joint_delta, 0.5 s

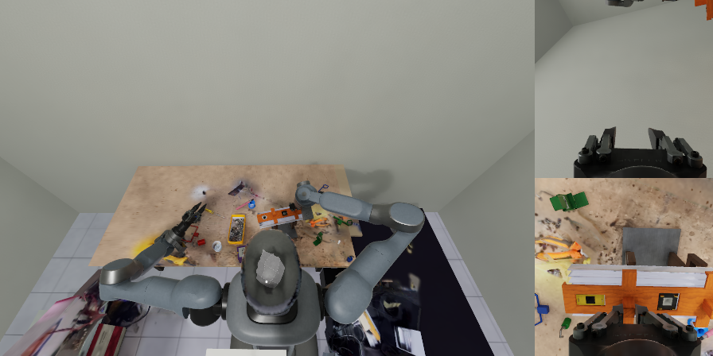R joints 47 44 -78 113 -23 32 -63, 483 -121 214, 33 8 -94, -23 97 0, 16. L joints 5 -12 74 -77 38 -26 -88, 469 361 291, 60 -66 44, 35 -28 -90, 45. Camera -122 -9 1254, 62 3 -78, 1 -100 -3

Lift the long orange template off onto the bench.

R555503492495551519490484 L500500500500500500500501
